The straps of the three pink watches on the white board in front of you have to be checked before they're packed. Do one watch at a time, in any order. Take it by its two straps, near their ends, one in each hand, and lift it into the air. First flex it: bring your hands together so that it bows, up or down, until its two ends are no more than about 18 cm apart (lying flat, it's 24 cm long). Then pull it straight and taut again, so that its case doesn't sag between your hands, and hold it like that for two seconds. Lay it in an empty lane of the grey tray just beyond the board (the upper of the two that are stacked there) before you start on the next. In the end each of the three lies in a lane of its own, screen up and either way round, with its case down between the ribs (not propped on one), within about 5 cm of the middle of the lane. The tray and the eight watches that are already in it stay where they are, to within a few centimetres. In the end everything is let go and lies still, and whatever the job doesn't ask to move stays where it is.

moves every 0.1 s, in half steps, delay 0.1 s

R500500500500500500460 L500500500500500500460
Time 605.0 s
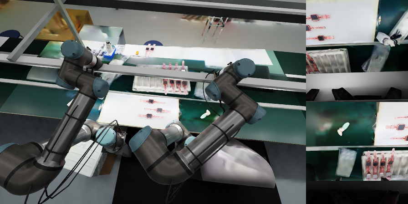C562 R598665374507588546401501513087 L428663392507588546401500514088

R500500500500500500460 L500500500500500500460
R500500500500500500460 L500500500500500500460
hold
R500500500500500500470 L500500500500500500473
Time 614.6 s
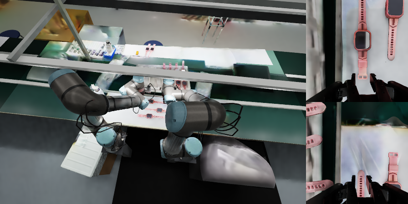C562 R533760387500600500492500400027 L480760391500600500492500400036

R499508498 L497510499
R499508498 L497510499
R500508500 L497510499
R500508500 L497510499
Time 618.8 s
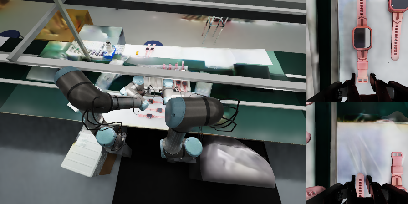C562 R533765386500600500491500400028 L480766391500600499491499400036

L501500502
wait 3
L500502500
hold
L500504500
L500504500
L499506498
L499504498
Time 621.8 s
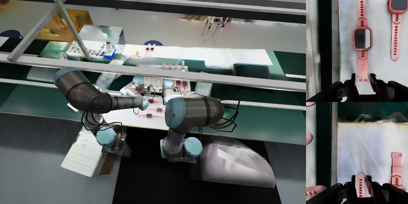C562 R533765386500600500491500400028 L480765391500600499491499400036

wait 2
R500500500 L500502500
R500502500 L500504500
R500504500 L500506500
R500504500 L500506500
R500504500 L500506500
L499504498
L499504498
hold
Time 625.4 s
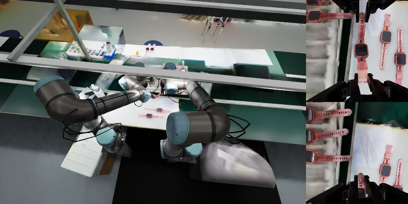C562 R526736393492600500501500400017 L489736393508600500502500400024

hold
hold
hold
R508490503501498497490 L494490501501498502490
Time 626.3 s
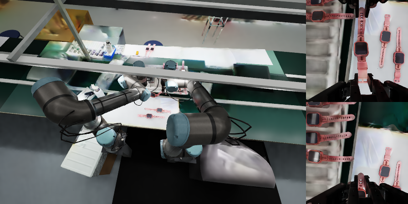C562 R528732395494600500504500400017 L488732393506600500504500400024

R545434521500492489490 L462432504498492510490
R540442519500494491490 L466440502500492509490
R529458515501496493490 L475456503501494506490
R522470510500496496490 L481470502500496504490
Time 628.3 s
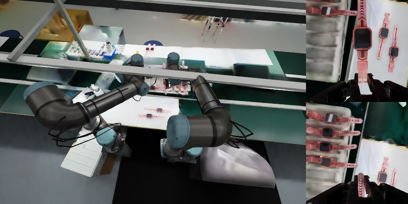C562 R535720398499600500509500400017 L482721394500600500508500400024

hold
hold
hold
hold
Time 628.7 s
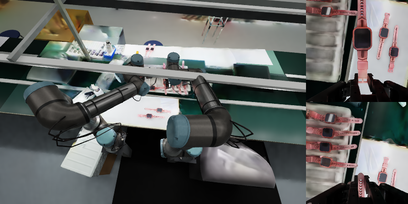C562 R535720398499600500509500400017 L482721394500600500508500400024

hold
hold
hold
hold
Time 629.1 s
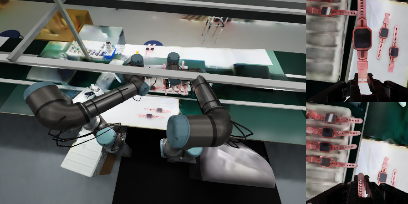C562 R535720398499600500509500400017 L482721394500600500508500400024

hold
hold
hold
hold
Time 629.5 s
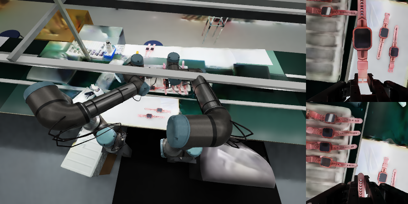C562 R535720398499600500509500400017 L482721394500600500508500400024

hold
hold
hold
hold
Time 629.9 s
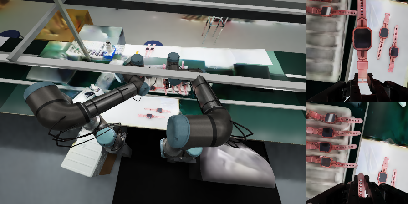C562 R535720398499600500509500400017 L482721394500600500508500400024

R503504512501496497490 L502502504500494500490
R503506525501492497490 L505504506501490497490
R503508536501486497490 L508506507500484496490
R501510541501484497490 L509510509502482495490
R500510544501482497490 L511512510501480493490
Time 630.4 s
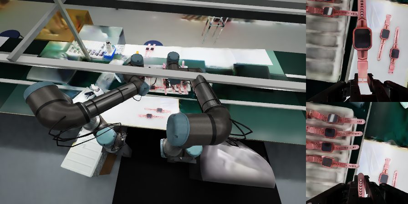C562 R535721401500600500512500401017 L482720394501600500512500401024

R499510547501480497490 L511512510501480493490
R497510547500480496490 L514512511501480493490
R496510546501480497490 L513512509501480493490
R496510546501480497490 L514512511501480493490
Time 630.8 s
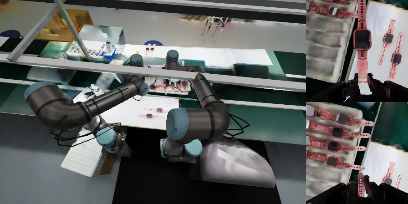C562 R535721406502600501520500402017 L484721396504600501520500402024

R496510546501480497490 L514512511501480493490
R495512548501478497490 L514512511501480493490
R496510546499480498490 L514512511501480493490
R495512546499480498490 L514512511501480493490
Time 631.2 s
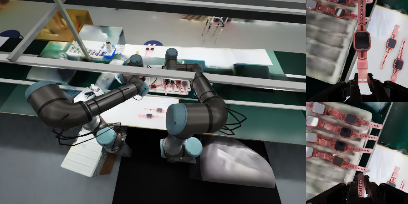C562 R535722411503600501528501404017 L485722397507600502528500404024

R495512546501480497490 L514512511501480493490
R495512548501478497490 L514512511501478493490
R496512546501480497490 L514512511501480493490
R496512546501478497490 L514512511503478492490
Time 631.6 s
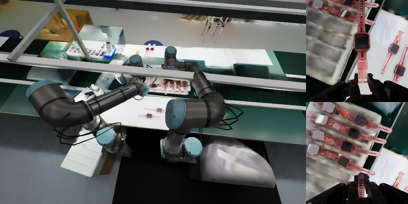C562 R535723417504600502536500407017 L487723399510599504536500407024

R496512546501478497490 L516512510503478492490
R495512548501478497490 L517512512504478494490
R495512546501480497490 L517512512504480494490
R494512545501480497490 L517512512504480494490
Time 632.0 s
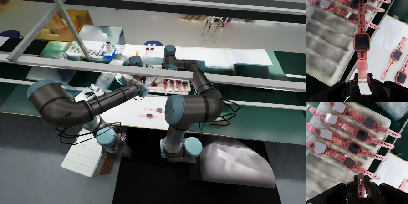C562 R535724423504600503544500410017 L488724400512599506544500410024

R495512546501480497490 L517512512504480494490
R493512547501478497490 L517514514504478494490
R494512545501480497490 L517514512504480494490
R492512545501478497490 L517514514504480494490
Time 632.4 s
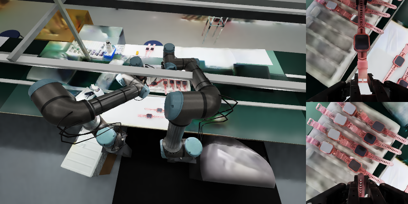C562 R535725428505600504551500414017 L490725402514599509552500414024

R492512545501478497490 L517514514504478494490
R493512547501478497490 L519512513504478494490
R492512545501478497490 L519512513504478494490
R492514545501478497490 L519512513504478494490
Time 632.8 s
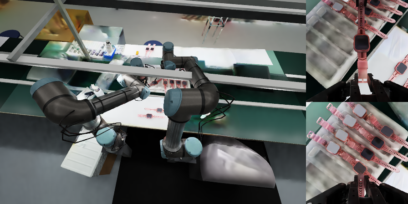C562 R534726434506600505559500419017 L492727403516598512559500419024

R492514545502478499490 L520514515504478494490
R490514546502478499490 L520514515506478493490
R491514544502478499490 L520514515506480495490
R489514544502478499490 L521514517506478495490
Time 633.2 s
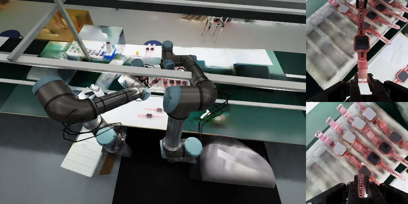C562 R534727439507600506566500425017 L495728405518597515566500425024

R489514544501478497490 L521514517506478495490
R488514547501478497490 L523514518506478495490
R489514544501478497490 L521514517505478496490
R489514544503478497490 L523514516505478496490
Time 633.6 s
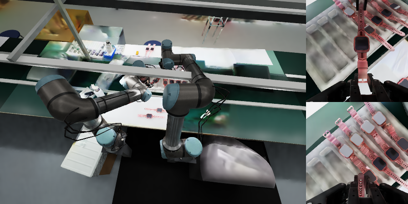C562 R533729445507600507573500431017 L497729407518596520573500431024

R488514545504478498490 L523514518506478495490
R488516547504476498490 L523514518506476495490
R488516545502478499490 L523514518506478495490
R488516545502476499490 L524516520506478495490
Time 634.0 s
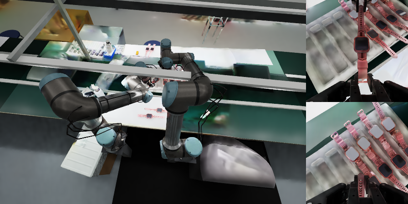C562 R532730450507599509579500438017 L500730410518595524579500438024

R486516546502476499490 L524516520506476495490
R486516546502476499490 L525516522506476495490
R485516544502476499490 L524516520506476495490
R485516544504476498490 L525516522506476495490
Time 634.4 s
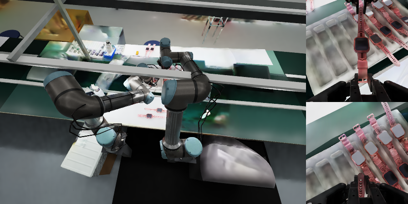C562 R531731455507599510584500446017 L503732412518594528584500446024

R485516544504476498490 L528516523507476497490
R485518544504476498490 L529516524507476497490
R484516542504476498490 L529514524507476497490
R484518542502476499490 L529514526507476497490
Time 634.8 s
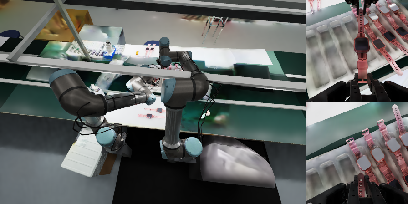C562 R530733461506599513589500455017 L506733415516593532589500455024

R484518542502476499490 L529516526505476498490
R482518543502474499490 L530516528505476498490
R484518542500476500490 L529516526504476498490
R482520543500474500490 L530516528504476498490
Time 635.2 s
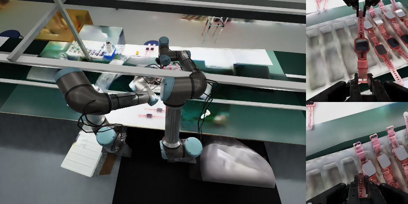C562 R528734466505599514593500464017 L509735418514592536593500464024

R482520543500474500490 L530518528502474499490
R481522541500474500490 L531518530502474499490
R482520539500476500490 L530518528500476500490
R482522539500476500490 L530520528500476500490
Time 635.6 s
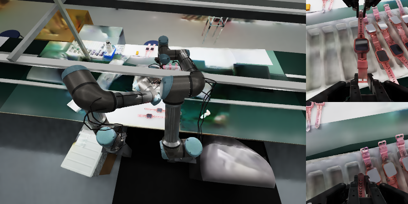C562 R527736471504599515597500474017 L513736421511592539597500474024

R482522537500476500490 L531520530500476500490
R482522537498476501490 L531520530500476500490
R483522534498476501490 L528520529500476500490
R486518526498482501490 L523516522500482500490
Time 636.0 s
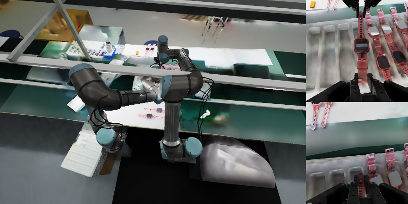C562 R525738476503599515599500484017 L516738425507592540599500484024

R488520521500484500490 L520518520500484500490
R488522517500486500490 L517520519500488500490
R489524514500488500490 L515522518498488501490
R489524514500488500490 L515522518498490501490
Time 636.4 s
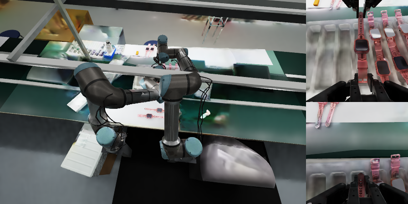C562 R524739479502599515600500490017 L519740427504592540600499491024

R490522511500490500490 L514522516498490501490
R490522511500490500490 L511520515500490500490
R491518509500492500490 L509516511500492500490
R491518504 L506516508
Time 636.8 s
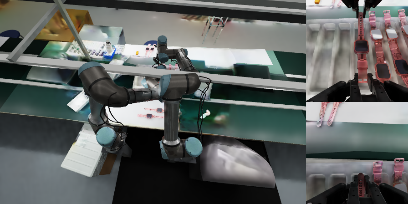C562 R523742480501599515600500495017 L520742430502592540600500495024

R493518503 L504516505
R494520501 L502518504
R496520500 L501518502
R495520498 L501518502
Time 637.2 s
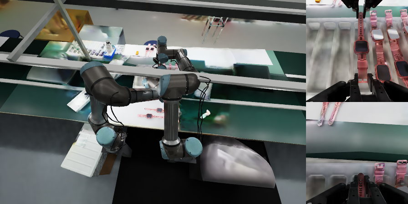C562 R523743481501599515600500497017 L521744430501592540600500497024

R497520497 L500516500
R496520495 L500516500
R496520495 L499516498
R496518495 L499514498
